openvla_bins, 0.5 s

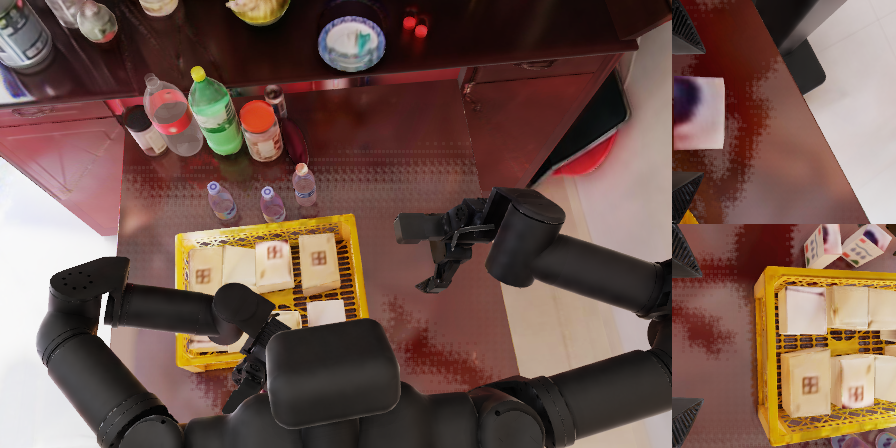R 159 80 1048, -32 37 87, -9 -93 36, 96. L -159 381 1147, -14 63 77, -90 -40 17, 94. Camera 1313, -2 -37 -93

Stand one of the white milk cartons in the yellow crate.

128 128 128 128 128 128 236 128 131 135 128 128 128 230
